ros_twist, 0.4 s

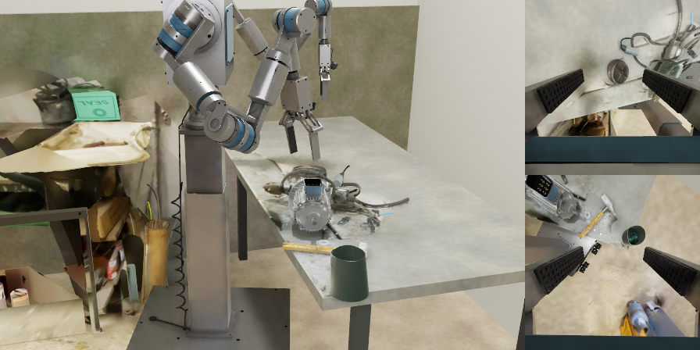R 319 -422 354, 17 1 -98, 57 -81 9, 92. L 411 401 324, 3 -2 -100, 2 -100 2, 93. Base. Camera 275 -1939 857, -4 94 -34, 100 5 0

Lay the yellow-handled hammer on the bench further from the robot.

right_twist: {linear: {x: 0.000, y: 0.000, z: 0.000}, angular: {x: 0.00, y: 0.00, z: 0.00}}
right_gripper: {position: 0.092}
left_twist: {linear: {x: 0.000, y: 0.000, z: 0.000}, angular: {x: 0.00, y: 0.00, z: 0.00}}
left_gripper: {position: 0.093}
cmd_vel: {linear: {x: 0.046, y: 0.017}, angular: {z: 0.096}}
